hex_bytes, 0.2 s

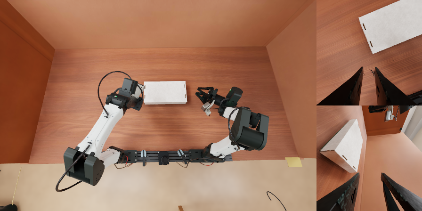R 230 748 317, -88 8 47, -1 -99 14, 48. L -120 740 255, 15 93 33, 92 -1 -38, 25. Camera 878, 0 95 30, 100 0 0

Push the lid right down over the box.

82C82B7C681F7408D47EB8E88C18907D881885CD56
